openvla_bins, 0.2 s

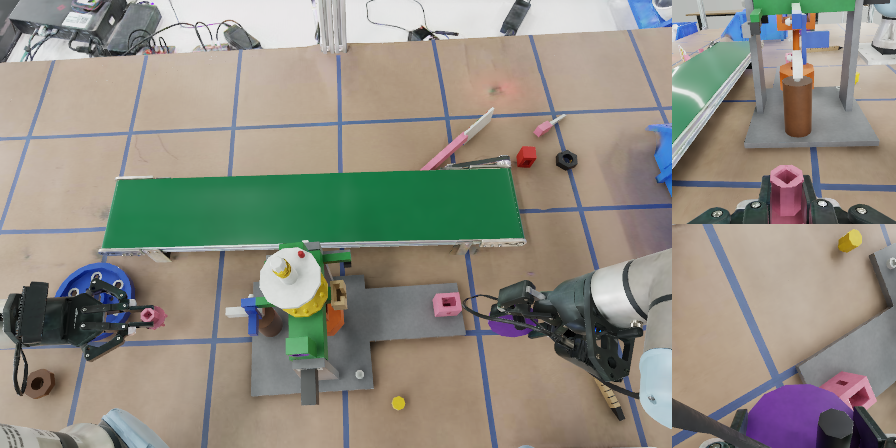R 280 154 684, -37 36 86, -86 -47 -18, 72. L -321 156 731, 94 2 34, 11 93 -36, 22. Camera 807, -5 -40 -91

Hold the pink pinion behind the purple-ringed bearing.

93 131 101 135 137 113 94 136 104 108 149 117 162 0
